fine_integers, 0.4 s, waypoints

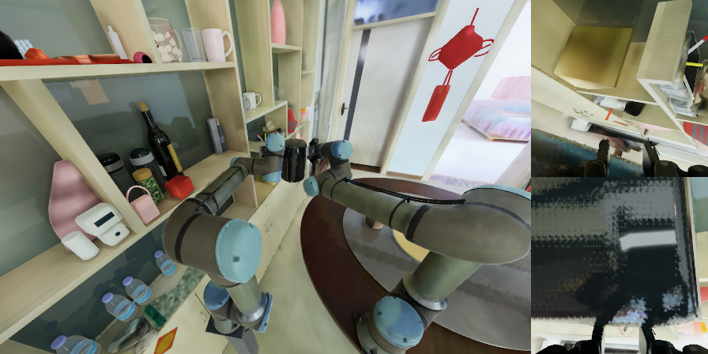R 643 -46 504, 84 36 -40, 42 2 91, 31. L 616 125 507, 84 7 -54, 53 11 84, 30. Camera -247 21 915, 82 18 -54, 16 -98 -8
64317,-4630,50360,13782,17908,12896,3073,61563,12513,50747,14923,17310,8923,2983

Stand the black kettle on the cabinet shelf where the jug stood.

63037,-2090,52461,13396,18376,13220,3000,59852,13580,52740,14598,17545,8980,3000
